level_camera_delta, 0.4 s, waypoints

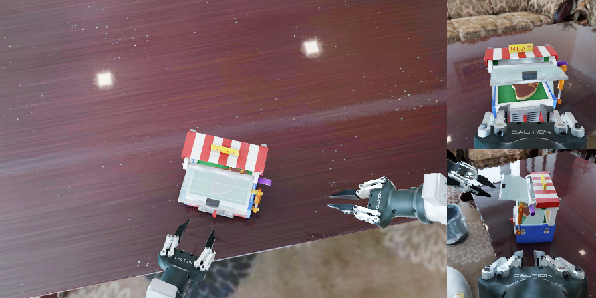R 218 967 262, -74 65 20, 26 0 97, 19. L -46 996 217, 30 50 81, 94 0 -34, 51. Camera 1148, 0 93 36, 100 0 0

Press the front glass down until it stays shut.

R500500500500500500501 L488459499502504498449
